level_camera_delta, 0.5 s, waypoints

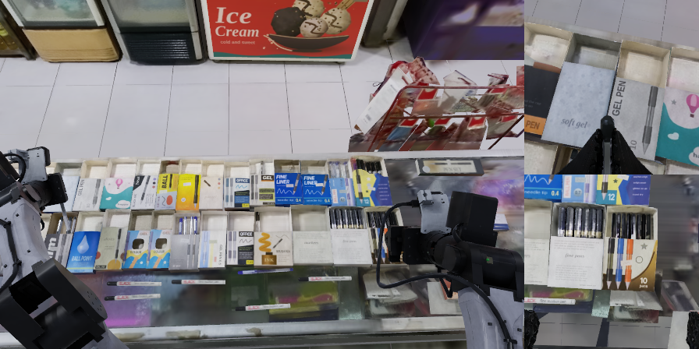R 311 710 243, -4 88 47, 100 2 4, 94. L -486 790 398, -14 78 61, 97 -1 22, 8. Camera 934, 1 88 48, 100 -1 0

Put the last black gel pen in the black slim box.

R500500500500500500501 L467511549508521500492
